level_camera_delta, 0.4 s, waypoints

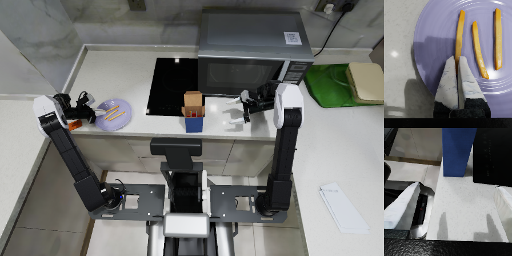R 156 761 511, -94 35 -2, -3 0 100, 97. L -479 865 587, 61 64 47, 60 1 -80, 6. Camera 888, -2 87 49, 100 2 0

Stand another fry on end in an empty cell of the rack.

R500500500500500500501 L530424494509511515494
